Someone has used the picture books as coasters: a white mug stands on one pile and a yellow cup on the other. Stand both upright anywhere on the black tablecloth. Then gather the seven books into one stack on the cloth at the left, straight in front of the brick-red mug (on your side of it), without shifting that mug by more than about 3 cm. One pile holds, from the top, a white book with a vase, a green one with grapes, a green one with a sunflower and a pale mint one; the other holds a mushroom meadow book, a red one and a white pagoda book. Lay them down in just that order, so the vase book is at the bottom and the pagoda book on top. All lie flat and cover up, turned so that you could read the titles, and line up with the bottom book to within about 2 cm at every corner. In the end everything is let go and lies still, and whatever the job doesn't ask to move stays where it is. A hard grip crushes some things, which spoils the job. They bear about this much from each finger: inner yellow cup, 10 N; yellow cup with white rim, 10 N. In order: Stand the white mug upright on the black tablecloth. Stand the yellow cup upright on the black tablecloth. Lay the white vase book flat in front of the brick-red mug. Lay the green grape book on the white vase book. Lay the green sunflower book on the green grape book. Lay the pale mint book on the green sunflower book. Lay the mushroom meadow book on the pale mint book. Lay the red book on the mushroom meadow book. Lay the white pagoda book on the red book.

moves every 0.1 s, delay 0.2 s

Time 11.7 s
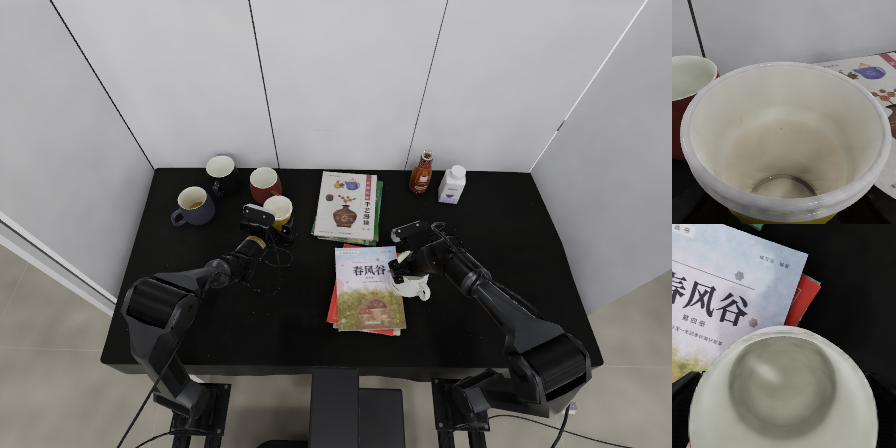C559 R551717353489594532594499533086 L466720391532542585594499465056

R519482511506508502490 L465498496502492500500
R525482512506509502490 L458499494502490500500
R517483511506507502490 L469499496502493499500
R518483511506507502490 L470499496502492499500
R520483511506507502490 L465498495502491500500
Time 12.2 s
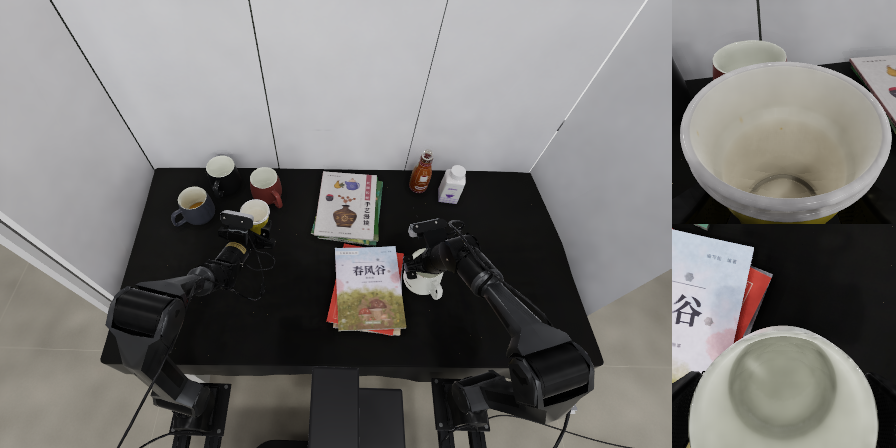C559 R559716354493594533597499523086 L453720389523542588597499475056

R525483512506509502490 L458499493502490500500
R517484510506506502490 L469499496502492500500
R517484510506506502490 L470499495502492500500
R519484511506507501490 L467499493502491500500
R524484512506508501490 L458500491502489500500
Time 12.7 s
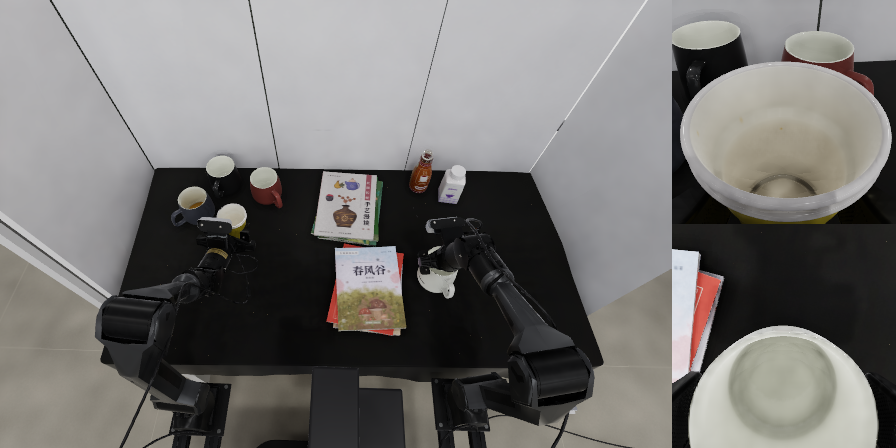C559 R569716356497594534599499511086 L438720386511542590599500488056

R517484512506506501490 L469500494502492500500
R518485512506506501490 L470500493502491500500
R521485513506507501490 L466500492502490500500
R526486514506508501490 L459500489502489501500
R519486514506506500490 L469499493502491500500
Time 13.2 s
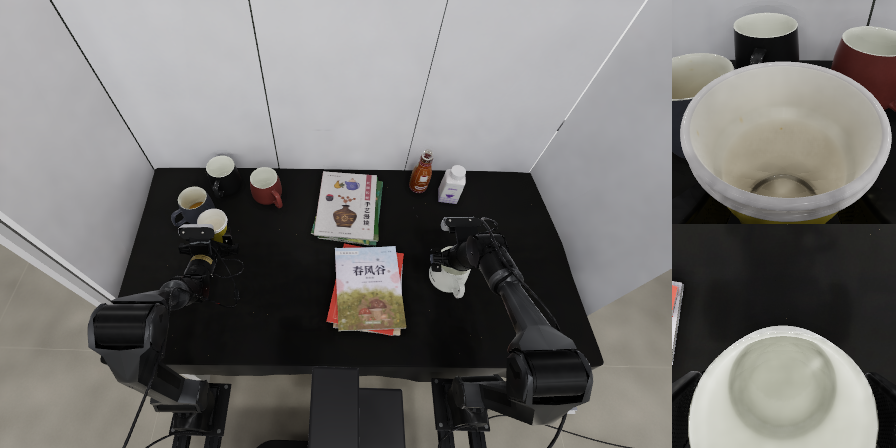C559 R577717356501594534600499500086 L425721382500542591600500500056

R519486516507506500490 L470500492502491500500
R522486517508507500490 L467501490502490501500
R527486519508509500490 L459502487502488501500
R520485518508506500490 L470501491502491501500
R520486518508506500490 L470501490502491500500
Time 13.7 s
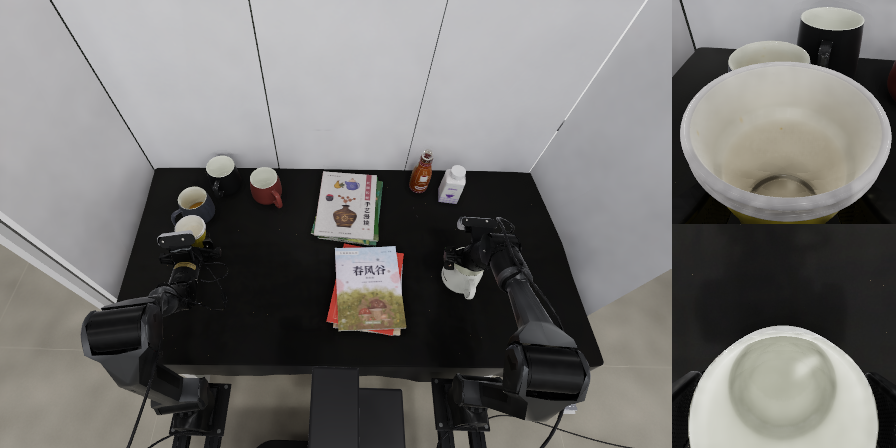C559 R586718356504595532599499489086 L410722378487542590599500514056

R523488519508507499490 L467502488502490501500
R527489520508508499490 L460505485502488501500
R521487519508506499490 L472504489501491501500
R518489518508505499490 L477510491501493500500
R516492518508504499490 L480515492500494500500
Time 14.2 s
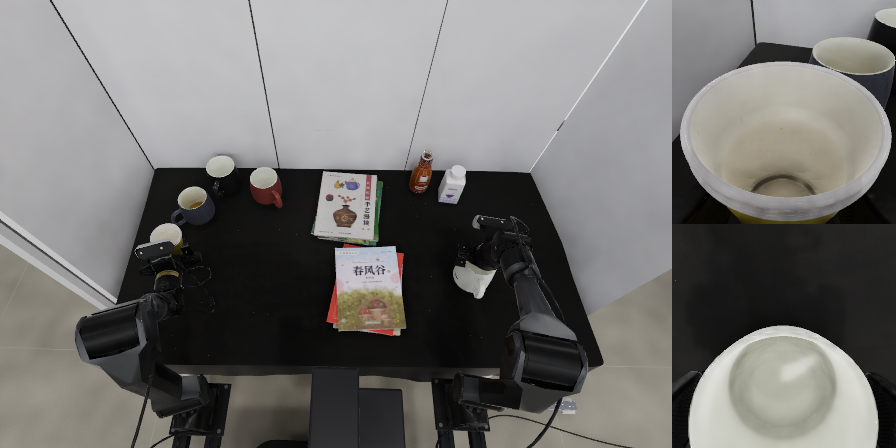C559 R594720358508595531598499479086 L396723372473540587596500529056

R516493518508504499490 L480517492500494500500
R514493516508504499490 L484516493500495500500
R512493515507503499490 L487513495501496500500
R510492514507502499490 L489511496501496500500
R508491513507502499490 L493508497
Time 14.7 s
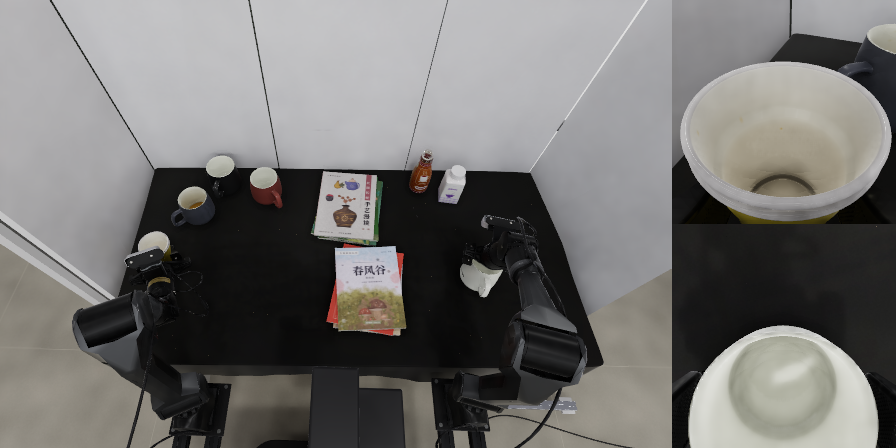C559 R600723359510594532596499473086 L388728369466541585593501537056

R506491513507501499490 L496508498
R504493513507500499490 L498510498
R504495513506500499490 L498511499
R504495513506500498490 L498511499
R504494514506500498490 L498510499
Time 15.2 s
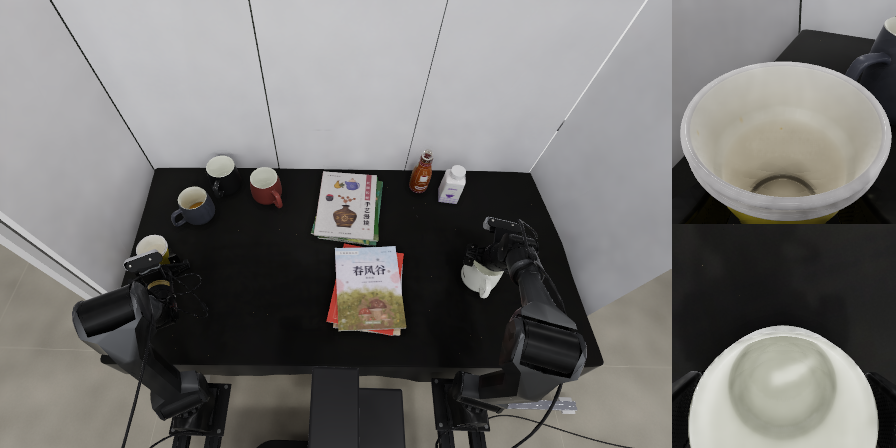C559 R601725359510594532596499471086 L387730368464540584592501539056

R503492513507500499490 L499507499
R503491512506500499490 L499505499
R503491511505500499490 L499504499
R503491510505500499490 L499504499
R502491510505500499490 L499504499
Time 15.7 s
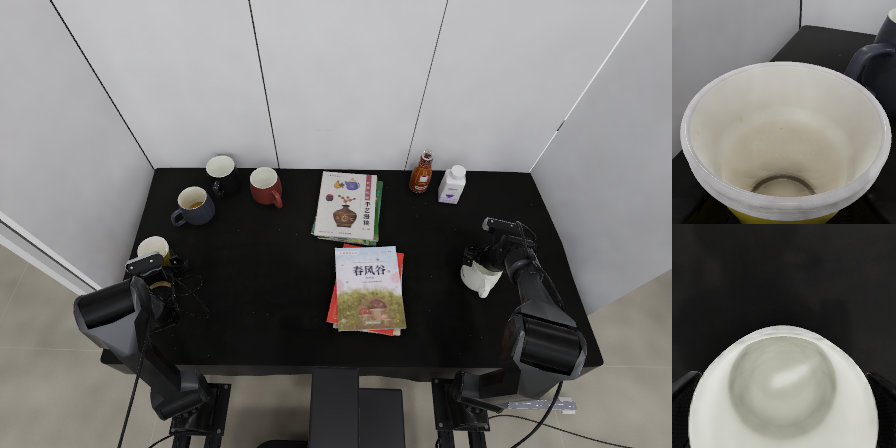C559 R601726360511594534596499471086 L386732368464540584592501539056

R502491510505500499490 L499504498
R502492509504500499490 L499503499
R502492508504500499490 L499501499
R502493507503500499490
R501494506
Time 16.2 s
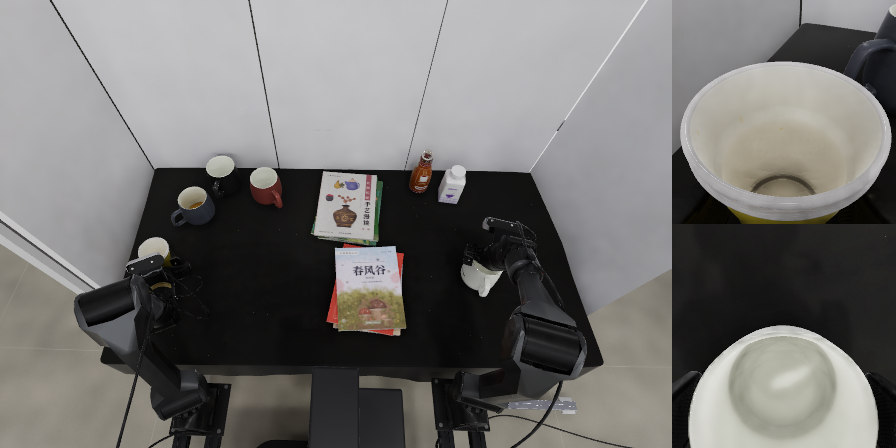C559 R601726361511593535596499471086 L387733368464540584592501539056

R501495504
R500497502
hold
hold
hold
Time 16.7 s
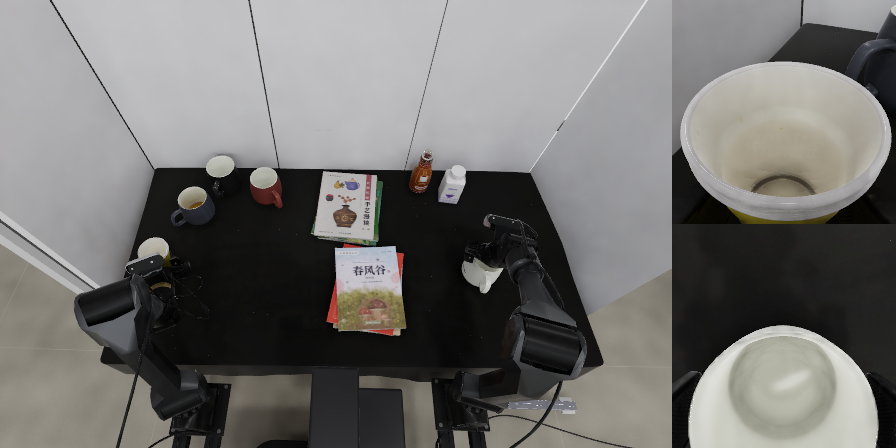C559 R602725363512592537596499471086 L386733368464540584592501540056

hold
R500504499 L500504500
R500508499 L500509500
R500508499500500500514 L500508500500500500540
R499508498499500501514 L500504500500500500540
R499507497498500501512 L500502500499500500530
R499508495 L500501500499500500510
R499508495
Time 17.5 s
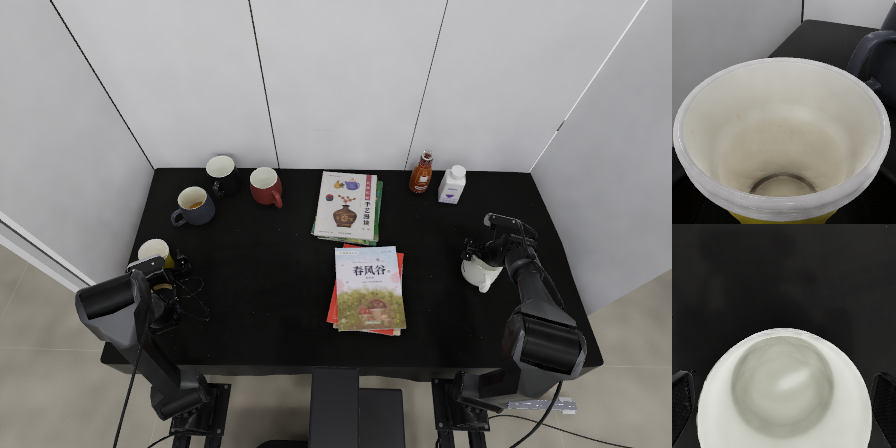C559 R602725364512591539596499471098 L386735368463540584592500540090

R498508495
R498508495
R499507495
R498495491 L503486494497501499500
R496484487 L506470488494501498500
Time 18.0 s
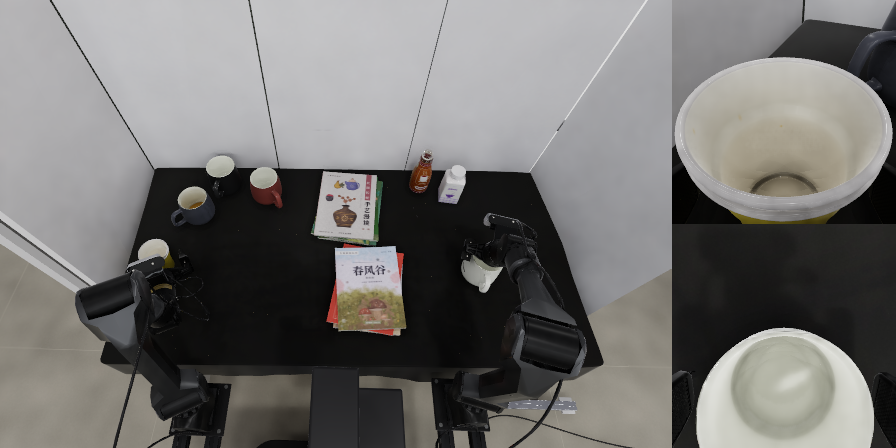C559 R602725364512591539596500471099 L386735368463540584592500540099

R496466487 L508454483489500496500
R498451491 L510448480485500494500
R487455501 L521460492484505494500
R476468507501499500500 L531474504485510494500
R474482507 L532487510488511495500
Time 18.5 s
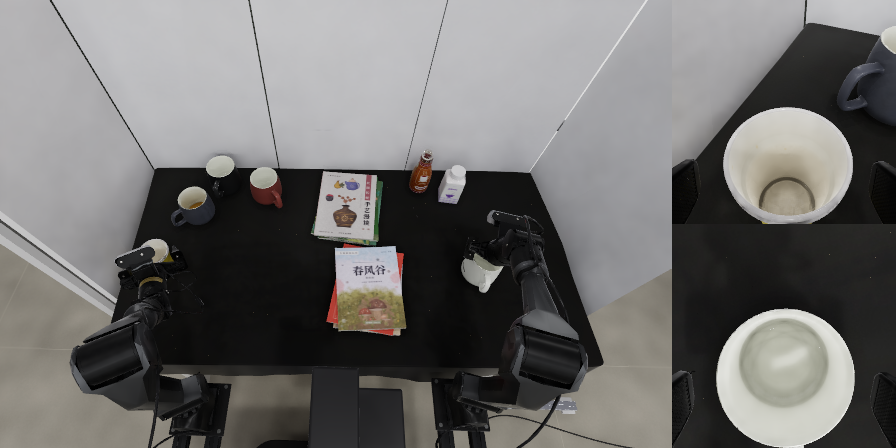C559 R601716361511592537596500471099 L388720363465551579591500541099

R477486511501499501500 L532487514490511496500
R479487516 L534484518491511496500
R478488520501499501500 L536481522492511496500
R485493514 L525485516495508498500
R487495514500500500460 L524489517495507498495
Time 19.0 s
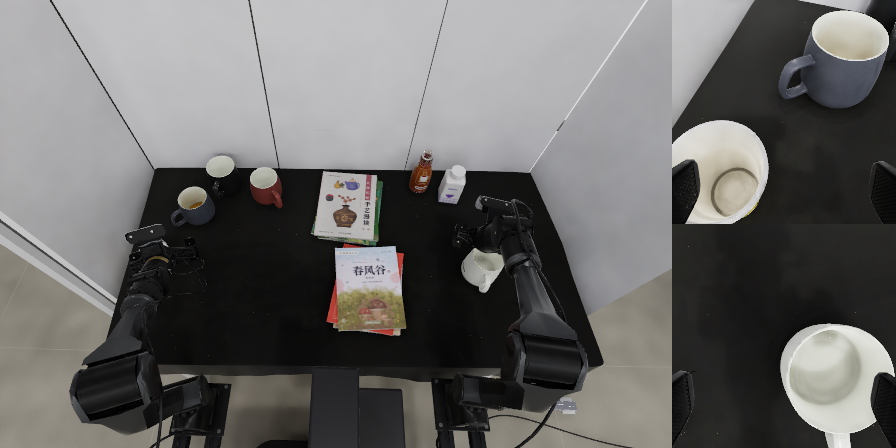C559 R591709366508592538596502473099 L401714368480566573596498528099

R485495517501499500460 L527490520494507498495
R482494522501499501460 L533487525494509497495
R486495516501499501460 L524489519496506498495
R487496517501499501466 L525491519496506498495
R484497518501499501483 L528491522496506498495
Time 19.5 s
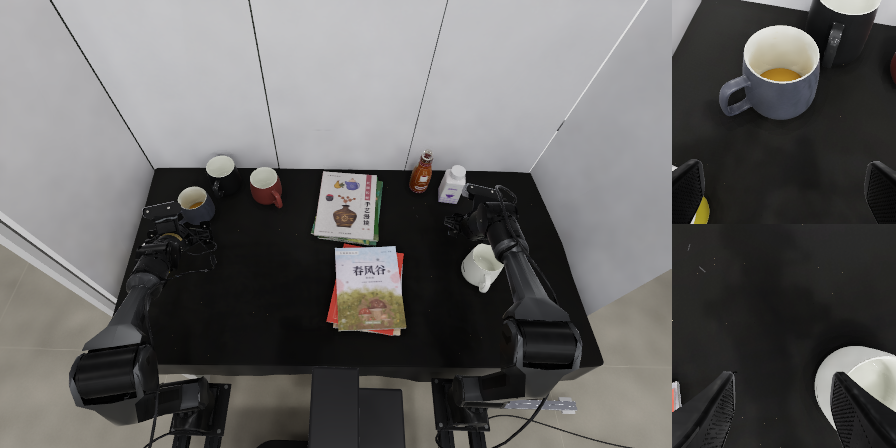C559 R583707373506592539597505475044 L412709376491571569598496517093

R480498523 L533490527496507497495
R485498516 L524492520497505498495
R486498516500499501500 L525494520497505499495
R485499518501499501500 L529494523497504498495
R481499522501498502500 L535493527497505497495
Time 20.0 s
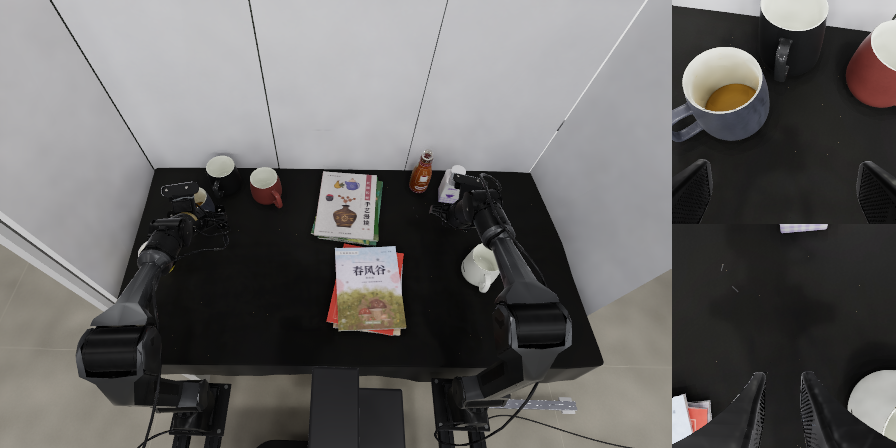C559 R577707381503591540597507477018 L422706385499575566599493510084

R484499516 L525495520498504499495
R484499517 L526497519499504499495
R481500518501499502500 L529498521499504499495
R478502521 L535498526499504498495
R484501515 L526498519499503499495
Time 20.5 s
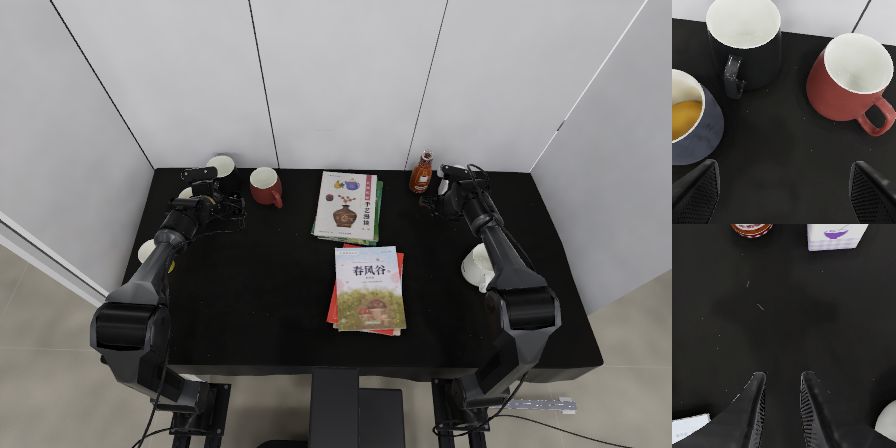C559 R570708388501591541597509479018 L434705394505577563599490505075

R483501515501499502500 L527499518499503499495
R481502517501499503500 L530501519499503499495
R477503520501498503500 L536502523499504499495
R482502515 L527501517499503500495
R482503514501499502500 L527503516500503499495
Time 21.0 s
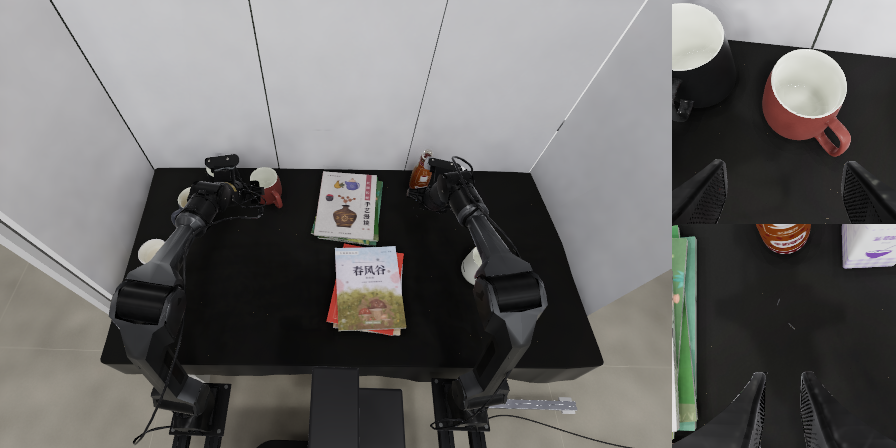C559 R563710396498591542598511481018 L446706403510578562599487501066

R481504516501499502500 L530505517500503499495
R477505519501499503500 L537506520500504499495
R482503514 L529504514500503499495
R481503513501499502500 L529505513500502499495
R479504515501499502500 L531507514500502499495
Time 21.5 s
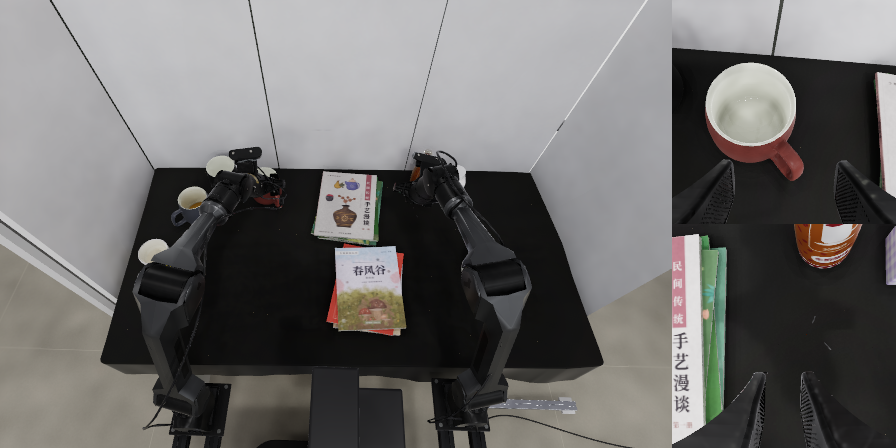C559 R555714403494591542598514484018 L459709410515579560599484496057

R476506518501499503500 L537510516500503499495
R482505512 L528507511500503499495
R482506511501499502500 L529508510500502499495
R479507512501499503500 L532510511501502499495
R476507515502499503500 L537511511501502498495
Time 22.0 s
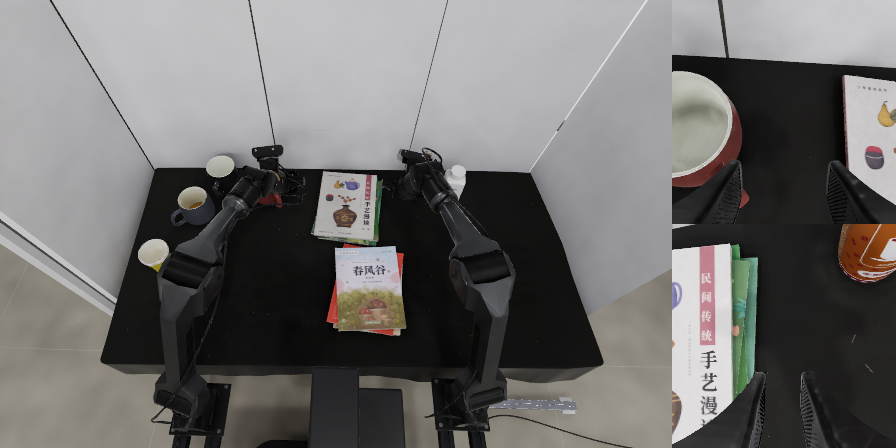C559 R548718408491590542598516486018 L471714416519579558598482493048

R480505512502499503500 L530509508501502499495
R483503511502499502500 L524507506501502499495
R485501510502499502500 L520506505501502499495
R486501510502499502500 L519505505501501500495
R487501508 L518504504501501500495
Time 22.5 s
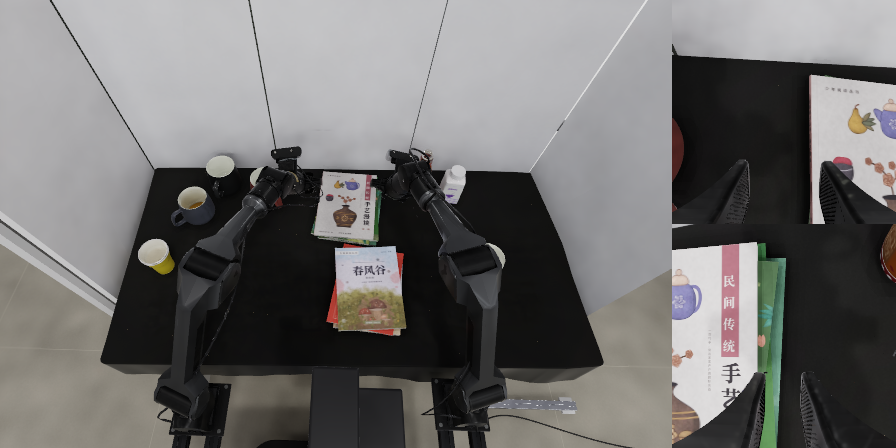C559 R541722412488590542597519488018 L482719419522579558597479491039

R489500506 L516503503501501500495
R491499505 L512501503501501500495
R492498505502500502500 L510500503501501500495
R493498504 L510500502501501500495
R493498505 L510500502501501500495
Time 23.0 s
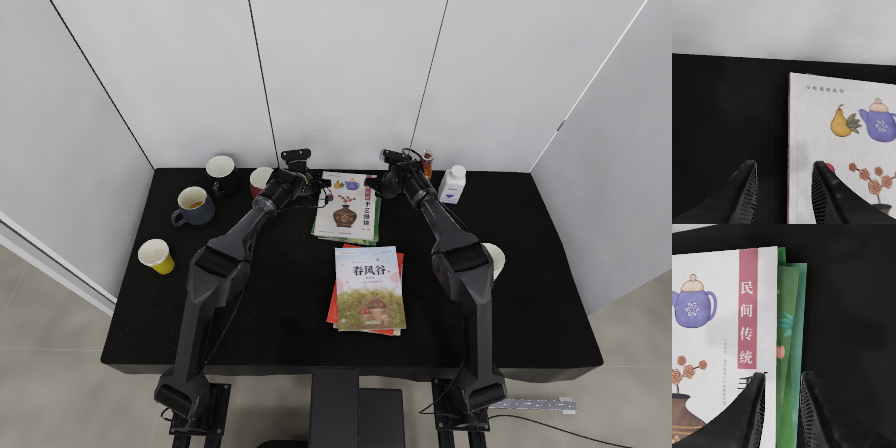C559 R537725415487590542597520489018 L488723421524579557597478491030

R492497506 L511500502501501500495
R493496505 L508499501501501500495
R495495503 L505497500501501500495
R497495502 L503496500
R497494502 L503496501
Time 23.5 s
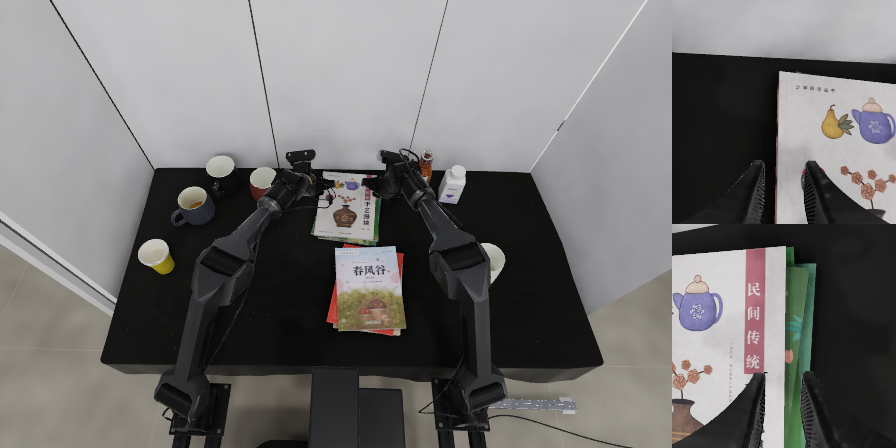C559 R535726415486590542597521489018 L491724421524579557597477490022

R497494502 L502496501
R497494502 L502496501
R497495502 L502497500
R498495502 L502497500
R499496502 L501498500
R500497501
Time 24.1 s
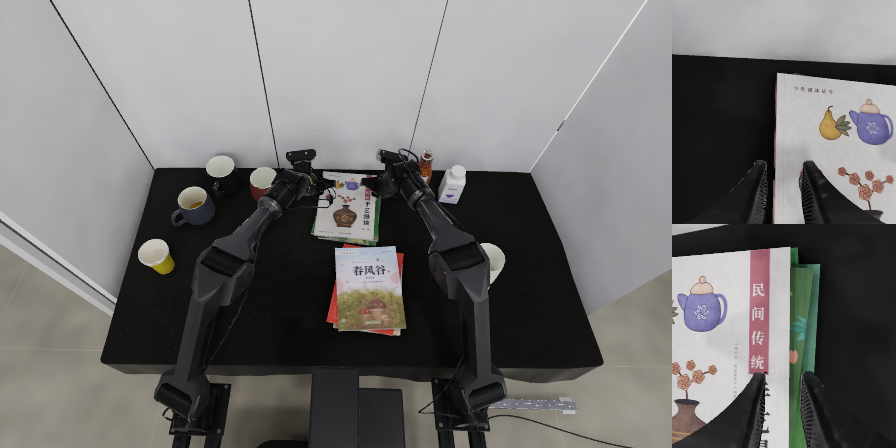C559 R534726416485589542597521489018 L491724421525578557597477489020

hold
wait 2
R498509495 L500510494
R497518490 L500520489
R497518490 L501518490
R499518493 L502513496
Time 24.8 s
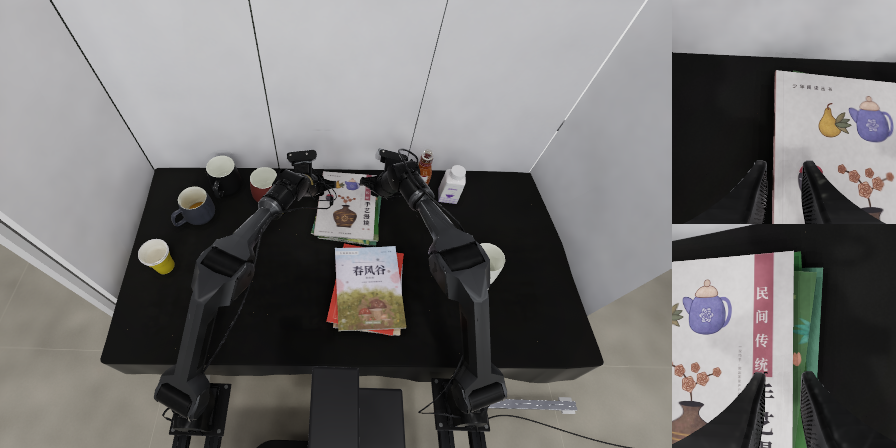C559 R534726416485589543597522489018 L491725420524579557597478489020

R501515497 L502508500503499498500
R502514499 L501507502503499498500
R502514499 L501508502
R502514499 L501507502
R502515499 L502508501
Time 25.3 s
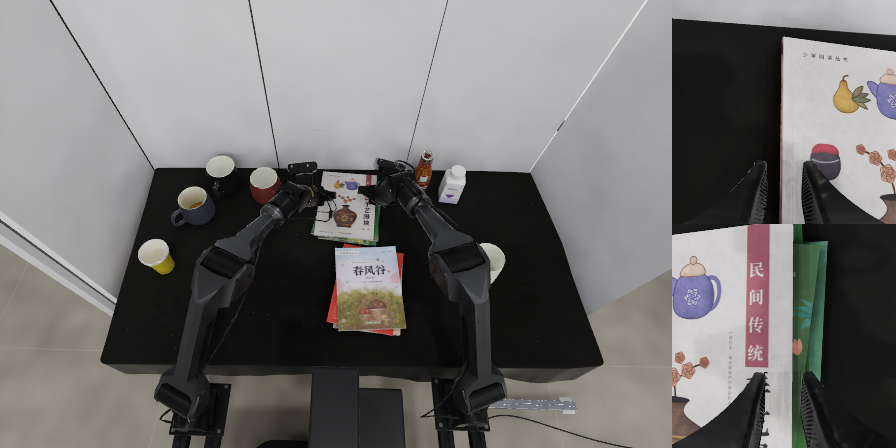C559 R533732414484588544597523489018 L491732418524579557597478490020

R502516497 L501511500500500500500
R503517496497499498500 L500513498
R503517495496499498500 L499514497498500500500
R503516495496499498500 L499512498
R503515494496499498500 L500511498498500500500
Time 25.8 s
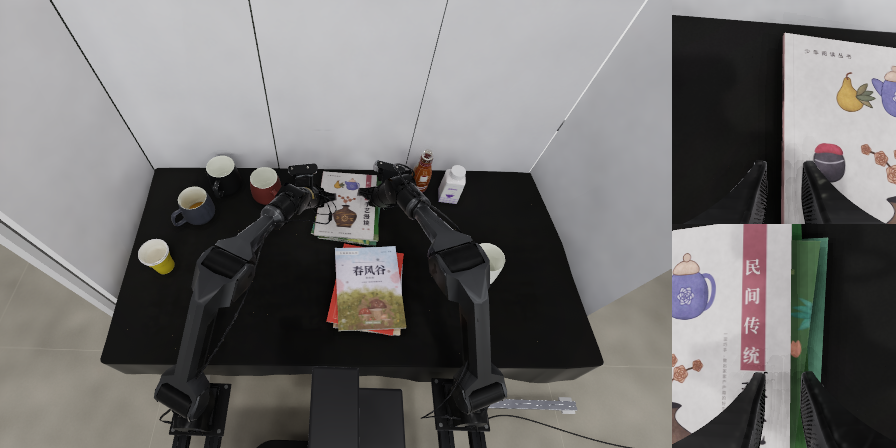C559 R533734414484588544597523489018 L491734418524579557597479489020

R503515494496499498500 L499512498
R503514494496500498500 L499510498
R503513494497499498500 L499508498
R503512495497500499500 L499507499
R503511495497499499500 L499507499
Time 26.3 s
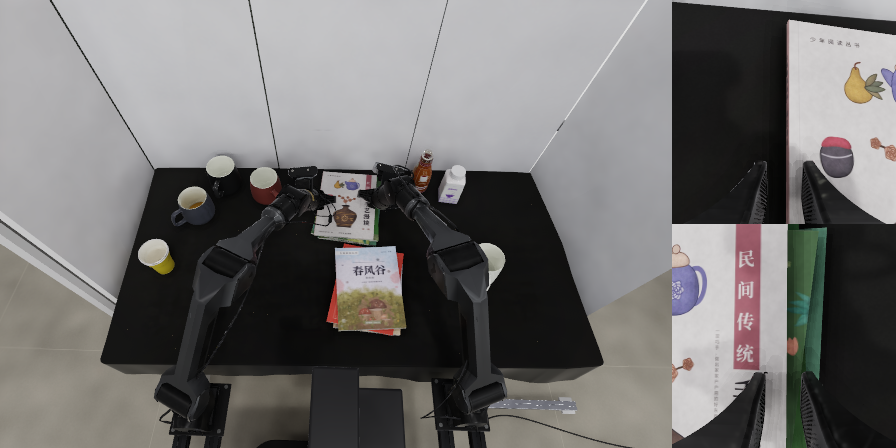C559 R533736414485589543597523488018 L491737417523580556597479490020

R503510495497499499500 L499507499
R503510495497499498500 L499507499
R502510495 L499507499
R502509496 L499506498
R502509496 L498506498
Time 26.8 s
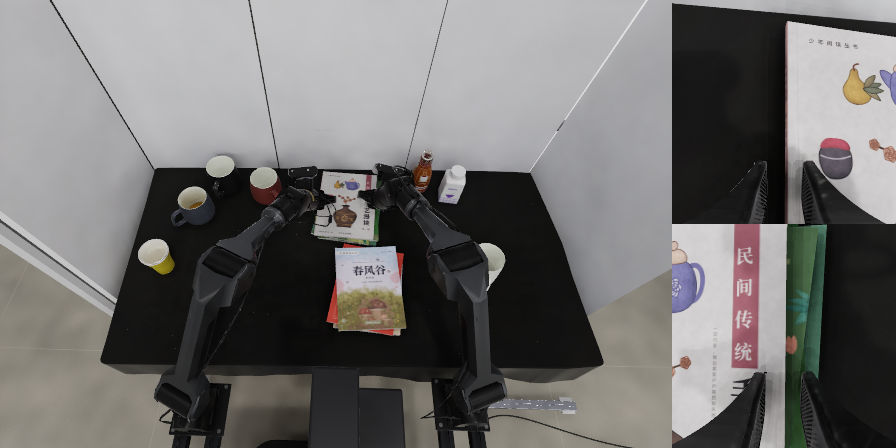C559 R533736413485589543597522489018 L491737418524579557597478489020

R502508496 L498506498
R502508496 L498506498
R502508496 L498505498
R497506497498500500500 L503506497
R493505497 L507506496
R491504498 L510506496499500500500
R491504498499500501500 L510506496
R489503499 L512504496
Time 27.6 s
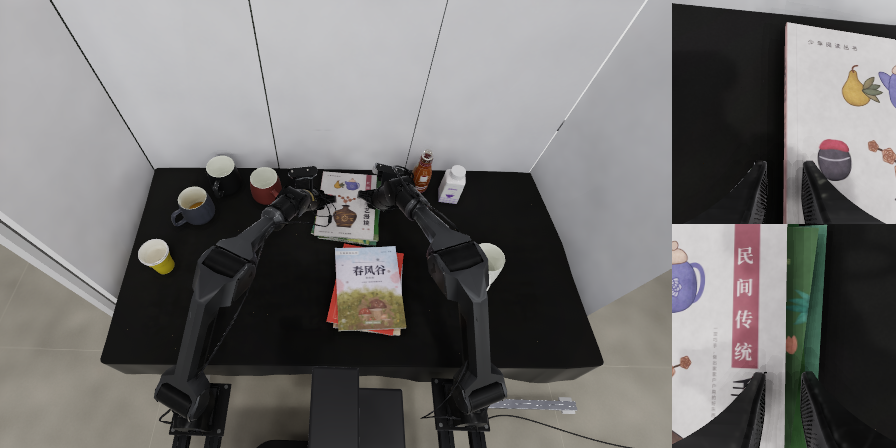C559 R533736413485589543597522489018 L491737418524579557597477490020

R487502498500500503500 L514503496500501499500
R485501498500500504500 L516502496500502498500
R483500499500500504500 L516501496
R484500499500500504500 L514501496
R487500499 L512501496
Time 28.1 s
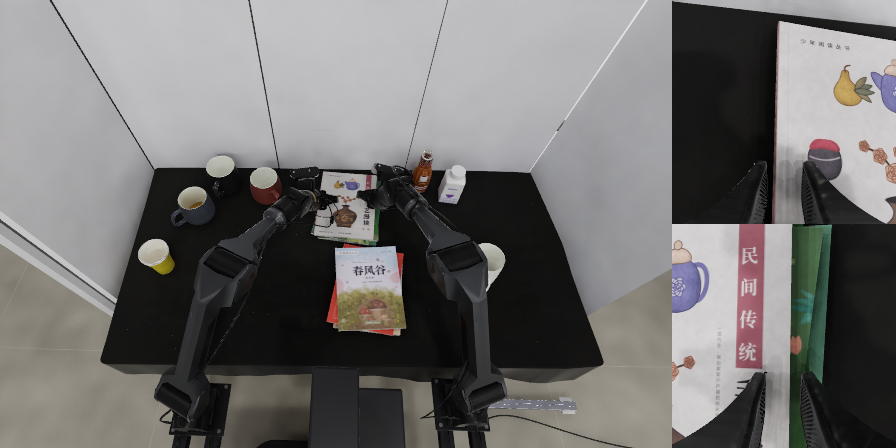C559 R532736413484589543597522489018 L493737418525578557597476490020

R488500499 L510501497
R489500499 L510501497
R489500499 L510501497
R489500499 L510501497
R490500499 L510501497
R490500499 L510501497
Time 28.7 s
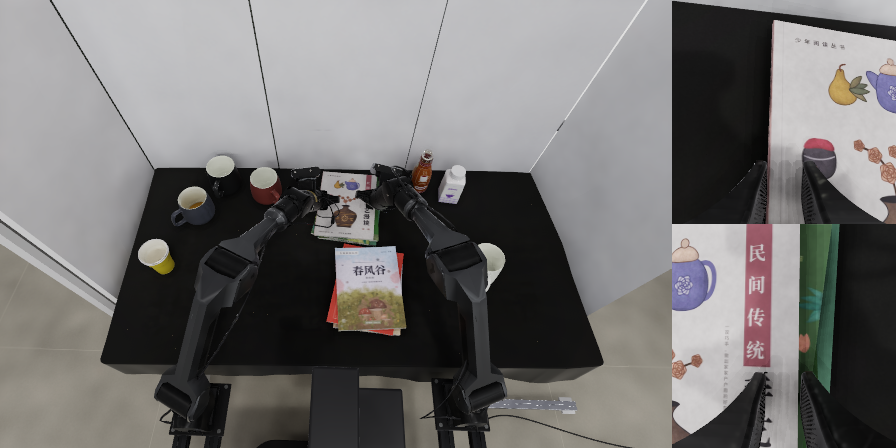C559 R531736413483589543597524489018 L494737417525578557597476490020

R486492501502500505500 L514490498501501495500
R482484502504500509500 L518480498502502491500
R480474502504500513500 L520466497502502488500
R478463501504500515500 L522453496502502486500
R477455494505499515500 L520444488503502486500
R477446488506499514500 L519437482504502486500
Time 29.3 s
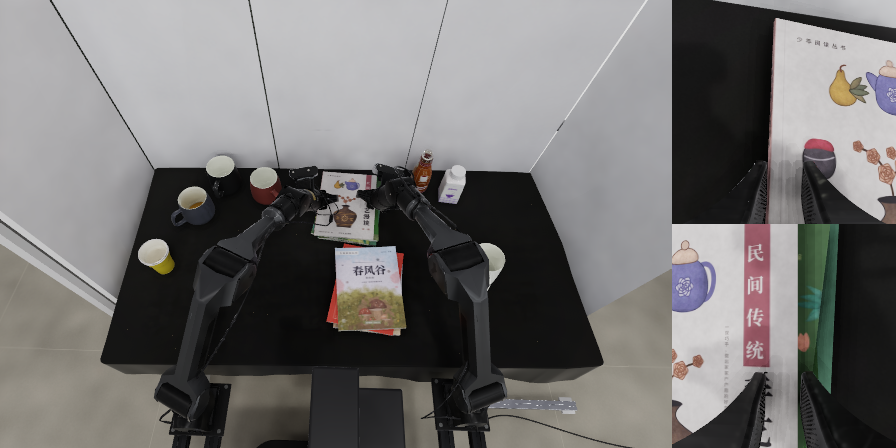C559 R531736413479588542595528488018 L494736417529579555595471492020

R475444479508498511500 L514440472505502488500
R474446474509498508500 L510448465506501490500
R474452476509498506500 L509457467506501492500
R471457477510499506500 L504465468507501493500
R469460478510500506500 L500468467507501493500
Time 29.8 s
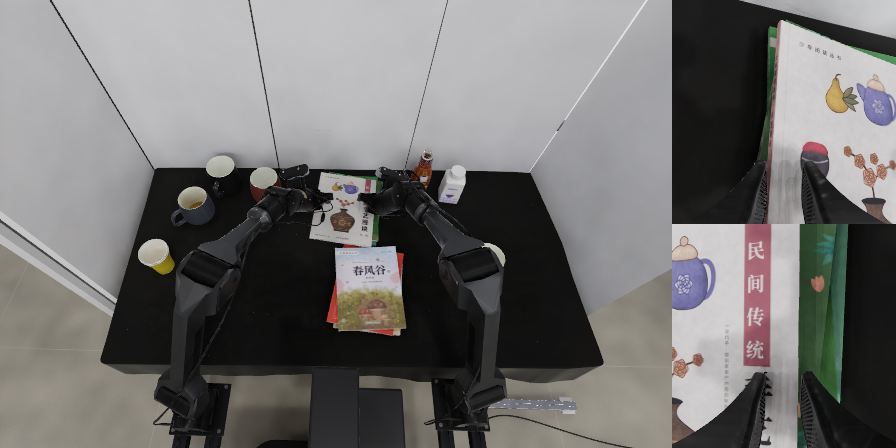C559 R529730404472588539592536487018 L492726409535577553592462494020

R470462481510500505500 L500470470507501494500
R467463484511500506500 L495473472506501494500
R464463485511499506500 L490476473505500494500
R464464488512499507500 L490478477505500495500
R460464489512499508500 L487480478505501495500
